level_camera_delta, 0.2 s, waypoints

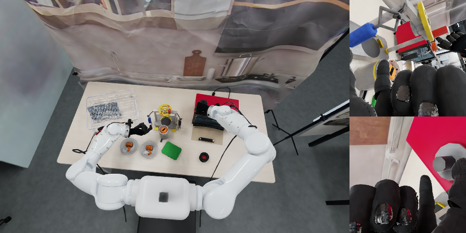R 210 1058 628, 25 88 41, 85 0 -53, 39, tips -14 -129 195, -6 -184 193, -4 -127 90, 6 -125 86, 10 -127 69. L -184 1139 534, 27 43 86, 95 0 -30, 40, tips -34 133 191, -27 179 185, -11 134 94, -1 132 79, 10 126 67. Camera 1305, 1 89 46, 100 -1 0

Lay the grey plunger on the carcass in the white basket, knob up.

R500508502500500500498t500500500i499499500l500500500 L500500500500500500503t500500500i500500500r500500500
